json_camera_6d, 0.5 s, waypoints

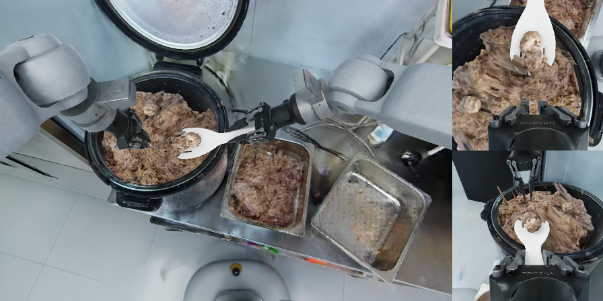R 11 -38 613, -78 27 57, -2 -91 40, 31. L -196 -16 623, 19 30 93, 11 94 -32, 16. Camera 876, 0 -40 -91
{"right": {"position": [0.011, -0.038, 0.613], "rotation": [-0.629, -0.305, -0.715, -0.016, -0.915, 0.404], "gripper": 0.031}, "left": {"position": [-0.196, -0.016, 0.623], "rotation": [0.975, -0.163, -0.151, 0.107, 0.941, -0.321], "gripper": 0.016}}

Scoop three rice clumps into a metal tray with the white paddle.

{"right": {"position": [0.008, -0.031, 0.612], "rotation": [-0.652, -0.297, -0.697, -0.015, -0.915, 0.404], "gripper": 0.000}, "left": {"position": [-0.201, -0.009, 0.627], "rotation": [0.975, -0.162, -0.149, 0.107, 0.940, -0.324], "gripper": 0.016}}
